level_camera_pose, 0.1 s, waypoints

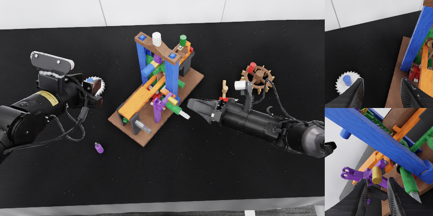R 68 575 315, -88 16 45, 39 79 48, 22. L -179 507 337, 30 58 76, 94 -4 -35, 41. Camera 704, -2 88 47, 100 2 0
R517644329412516545539579548022 L455627334530558576594496465041

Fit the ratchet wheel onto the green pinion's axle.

R519643333418521553551570551022 L453636341531557576593497465042
